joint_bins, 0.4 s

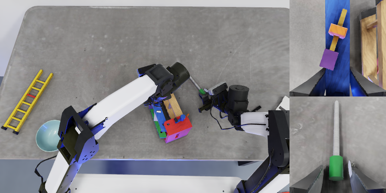R joints 1 106 37 29 -25 -18, 406 -223 11, 66 43 -61, 53 -85 -3, 30. L joints -49 126 117 -72 -17 -67, 342 -10 110, 28 10 -95, 33 -94 0, 26. Camera 13 15 839, 41 1 -91, 2 -100 0

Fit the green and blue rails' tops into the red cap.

125 85 128 83 125 127 87 128 128 128 128 128 128 1
